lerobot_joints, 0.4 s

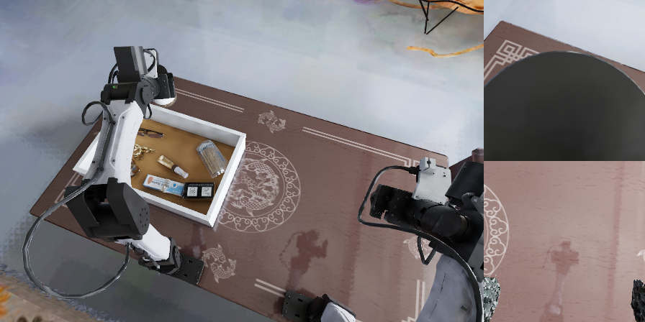R joints -13 76 98 -84 -5 -12, 273 -272 314, 48 0 -88, 1 -100 1, 94. L joints 21 99 95 -37 0 0, 461 413 270, 70 28 -65, 36 -93 -1, 77. Camera 41 12 828, 40 13 -91, 30 -95 0
{"right_j1.pos": -12.7, "right_j2.pos": 76.0, "right_j3.pos": 97.8, "right_j4.pos": -83.6, "right_j5.pos": -5.3, "right_j6.pos": -12.1, "right_grip.pos": 100, "left_j1.pos": 21.3, "left_j2.pos": 98.9, "left_j3.pos": 95.2, "left_j4.pos": -36.6, "left_j5.pos": -0.3, "left_j6.pos": -0.1, "left_grip.pos": 82}

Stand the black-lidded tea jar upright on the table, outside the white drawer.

{"right_j1.pos": -12.7, "right_j2.pos": 76.0, "right_j3.pos": 97.8, "right_j4.pos": -83.6, "right_j5.pos": -5.3, "right_j6.pos": -12.1, "right_grip.pos": 100, "left_j1.pos": 20.3, "left_j2.pos": 122.8, "left_j3.pos": 121.8, "left_j4.pos": -36.4, "left_j5.pos": -0.4, "left_j6.pos": -0.5, "left_grip.pos": 76}
